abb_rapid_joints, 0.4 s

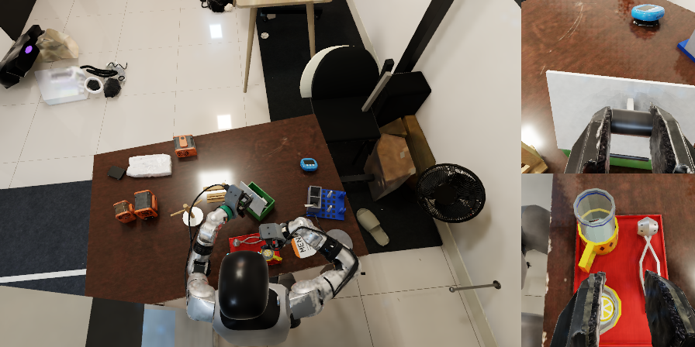R joints -47 -60 34 -27 39 37 58, 204 -35 137, -13 76 -63, 99 10 -8, 26. L joints -46 22 -8 -15 -21 66 -23, 372 18 152, 64 -65 -41, -71 -71 0, 28. Camera -32 -31 1135, 46 0 -89, -3 -100 -1
T_ROB_R: MoveAbsJ [-46.8,-60.1,33.8,-27.2,39.5,37.4,58.3], vmax, fine, tool0;
T_ROB_R: g_MoveTo 26.2;
T_ROB_L: MoveAbsJ [-46.4,22.2,-8.3,-15.0,-21.3,66.2,-22.9], vmax, fine, tool0;
T_ROB_L: g_MoveTo 27.8;

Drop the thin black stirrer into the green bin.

T_ROB_R: MoveAbsJ [-49.8,-58.8,33.5,-33.5,44.0,46.0,54.1], vmax, fine, tool0;
T_ROB_R: g_MoveTo 24.9;
T_ROB_L: g_MoveTo 21.5;
